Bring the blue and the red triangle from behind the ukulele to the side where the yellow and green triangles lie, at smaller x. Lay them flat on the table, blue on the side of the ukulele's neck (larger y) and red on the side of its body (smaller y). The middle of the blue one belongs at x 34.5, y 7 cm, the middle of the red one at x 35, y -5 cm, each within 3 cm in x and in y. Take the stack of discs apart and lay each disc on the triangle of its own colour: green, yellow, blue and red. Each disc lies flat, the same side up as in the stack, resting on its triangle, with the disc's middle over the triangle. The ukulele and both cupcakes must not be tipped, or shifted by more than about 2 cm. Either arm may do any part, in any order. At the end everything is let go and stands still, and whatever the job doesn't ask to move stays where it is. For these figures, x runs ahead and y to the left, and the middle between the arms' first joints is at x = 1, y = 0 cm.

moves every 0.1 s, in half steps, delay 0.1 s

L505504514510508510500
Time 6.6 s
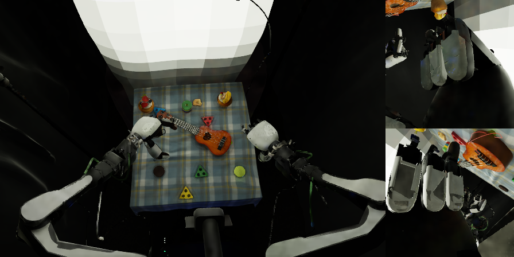C568 R561755338458591499551522417093 L479746335582554484523494597094

L512506524521516518500
L518506533524518518494
L520508533524518518494
L519508534524518521494
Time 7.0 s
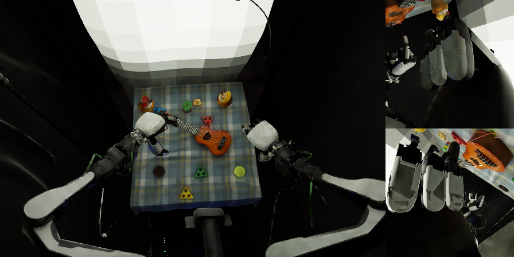C568 R561755338458591499551522417093 L480747339572567485534485593093

L520508533523518520500
L520508533523518520495
L520508533524520521500
L522508531523520520495
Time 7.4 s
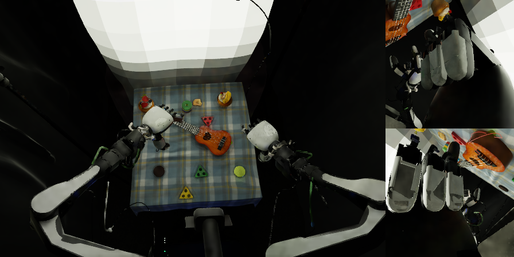C568 R561755338458591499551522417093 L482749346558581489549476584088

L520508533523518520500
L520508533524518521494
L522508531523518520500
L522510531523520520495
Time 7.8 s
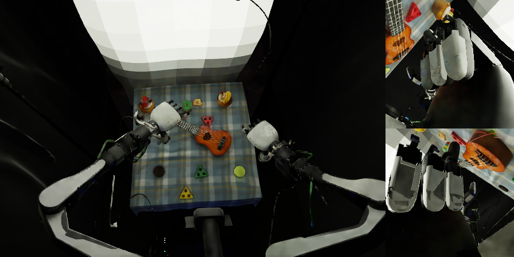C568 R561755338458591499551522417093 L485751353540591499566472570082

L522510531523520520500
L522508531524520518495
L523508532526520519500
L523510532524520521494
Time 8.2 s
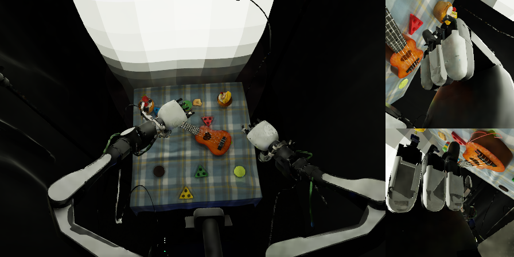C568 R561755338458591499551522417093 L487753359525596512579473555078

L523510530523518520500
L523508530523518520495
L523510530523520520500
L523510530523520520495
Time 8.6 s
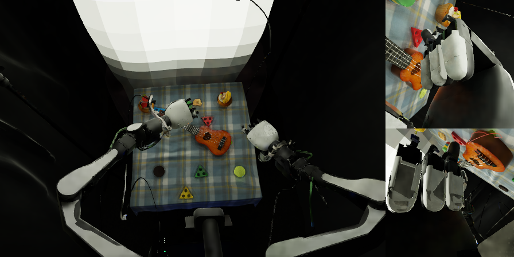C568 R561755338458591499551522417093 L489754366512596526589478540073

L523512530523520520500
L523512530523520520495
L523512530522520521500
L522510527520518520495
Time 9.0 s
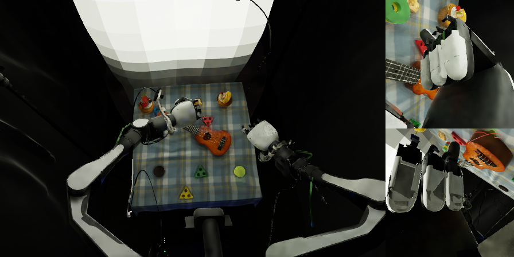C568 R561755338458591499551522417093 L491756371502592540596487526069

L520508523518516516500
L520508517514514511500
L514506508506508505500
L511506506504506505500
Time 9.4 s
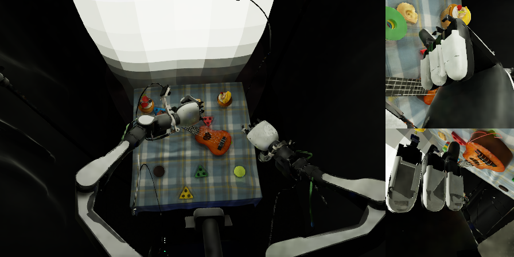C568 R561755338458591499551522417093 L494757376496586551599495515066

L508506509507508508500
L510506510508508509500
L512508511508508509500
L511506508508508506500
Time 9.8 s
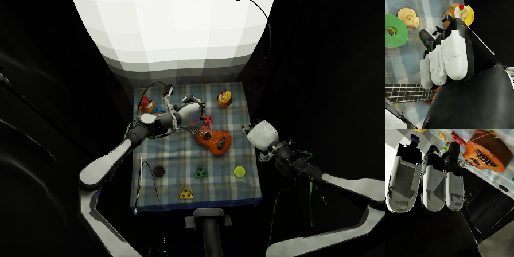C568 R561755338458591499551522417093 L494758379493582557599502510066

L510504503503506502500
L507504498
L505504496
L505504496
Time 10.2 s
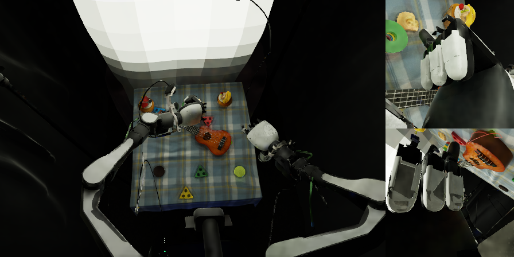C568 R561755338458591499551522417093 L495758380493580559600503508066

L504502495
L502502497
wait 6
L499516504500500500495
L498528509500500500495
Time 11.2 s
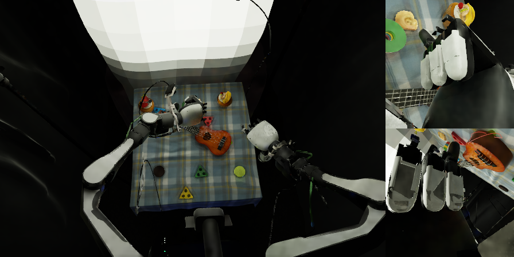C568 R561755338458591499551522417093 L496758380494580559600502508065

L497530508499500502495
L499526504499500502495
L500514503500500500495
L502510501500500500495
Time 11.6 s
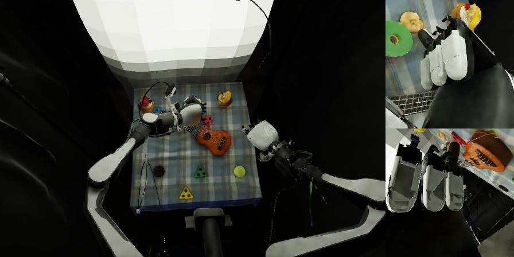C568 R561755338458591499551522417093 L495762381493580559600503508060

L500506500500500500495
L500504500500500500495
L498504499500500500495
L498504499500500500495
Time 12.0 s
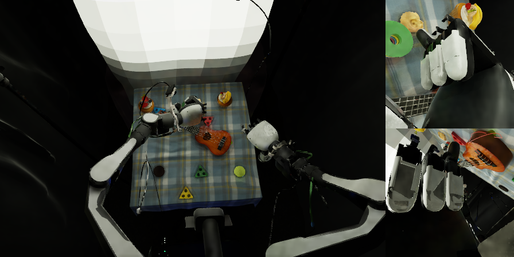C568 R561755338458591499551522417093 L496762381493580559600502508055

L498502499500500500495
L500502500500500500495
L500502500500500500495
L498502499500500500495
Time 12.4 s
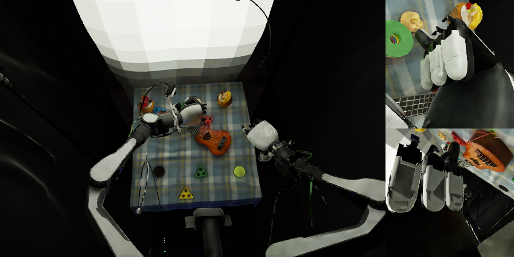C568 R561755338458591499551522417093 L496763381494580559600502508050

L498502499499500502495
L498502499499500502495
L499500502500500500495
L499500502500500500495
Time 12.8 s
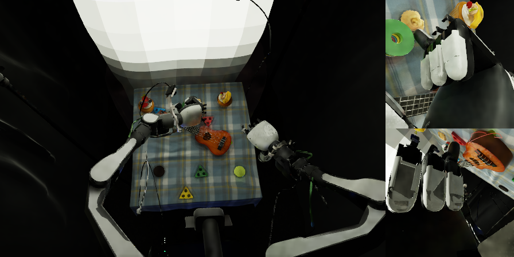C568 R561755338458591499551522417093 L496763381493580559600503507044

L499500502500498500495
L500500500500498500495
L500500500500500500495
L500500500500500500495
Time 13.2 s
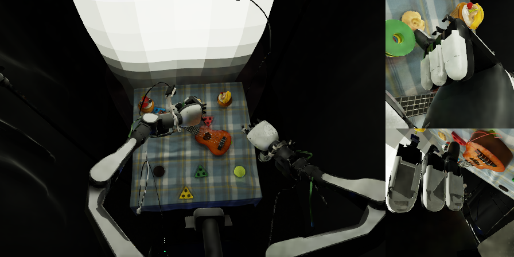C568 R561755338458591499551522417093 L495763381493580559600503508042

L500500500500500500508
hold
L499494494
L500486490
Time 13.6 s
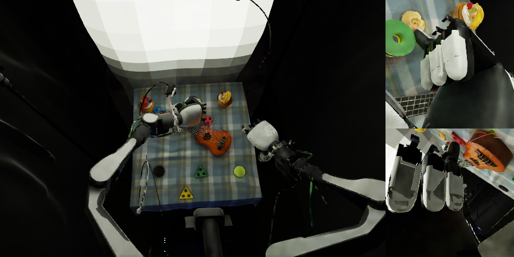C568 R561755338458591499551522417093 L495763381493581559600503508042

L502466481
L500446477
L495456486
L494478495
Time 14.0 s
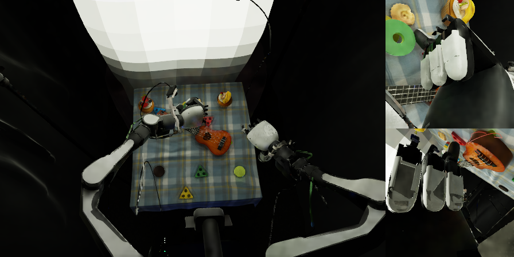C568 R561755338458591499551522417093 L497756377494581559600502507042

L493496500
L496500502
L500500500
hold
